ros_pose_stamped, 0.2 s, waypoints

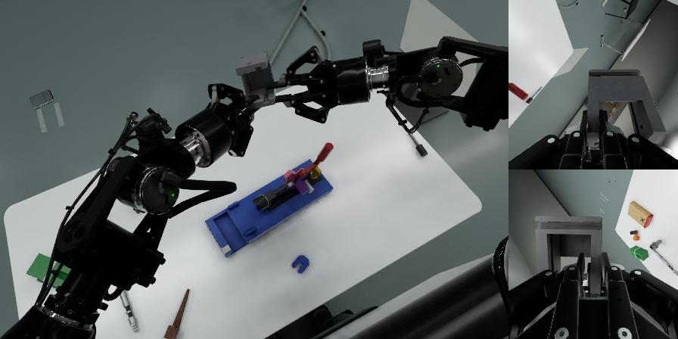R 479 -52 353, 54 76 -37, -59 2 -81, 24. L 475 -2 354, 44 -83 -36, 60 -3 80, 14. Camera 136 167 847, 40 -20 -89, -45 -89 0
right_pose: {position: {x: 0.4792, y: -0.0519, z: 0.3531}, orientation: {x: -0.698, y: 0.442, z: -0.029, w: 0.562}}
right_gripper: {position: 0.0240}
left_pose: {position: {x: 0.4749, y: -0.0017, z: 0.3538}, orientation: {x: 0.718, y: 0.403, z: -0.015, w: 0.568}}
left_gripper: {position: 0.0140}

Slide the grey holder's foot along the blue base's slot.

right_pose: {position: {x: 0.4735, y: -0.0602, z: 0.3554}, orientation: {x: -0.699, y: 0.443, z: -0.027, w: 0.560}}
right_gripper: {position: 0.0247}
left_gripper: {position: 0.0000}
